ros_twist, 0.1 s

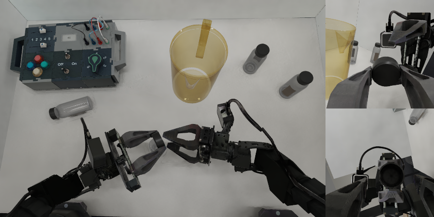R 239 6 261, 18 97 -15, -23 -11 -97, 66. L 240 36 254, 48 -88 0, -85 -46 25, 40. Camera 165 -3 835, 26 5 -96, 2 -100 -4

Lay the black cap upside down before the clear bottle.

right_twist: {linear: {x: 0.003, y: 0.045, z: -0.009}, angular: {x: 0.00, y: 0.00, z: 0.00}}
right_gripper: {position: 0.067}
left_twist: {linear: {x: 0.000, y: 0.000, z: 0.000}, angular: {x: 0.00, y: 0.00, z: 0.00}}
left_gripper: {position: 0.028}
